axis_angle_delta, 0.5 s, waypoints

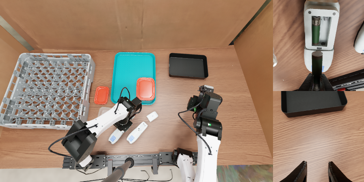R 286 -341 234, 68 -22 -70, -29 -96 2, 21. L 174 68 81, -26 25 -93, -65 -76 -2, 9. Camera 54 -33 945, 37 0 -93, -4 -100 -1

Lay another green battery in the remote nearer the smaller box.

right position: 0.0 0.0 0.0; rotation: -0.34 -0.15 -0.93 0.1; gripper: 2.2
left position: -0.5 -0.4 -1.0; rotation: -0.17 0.36 -0.92 2.1; gripper: 0.0
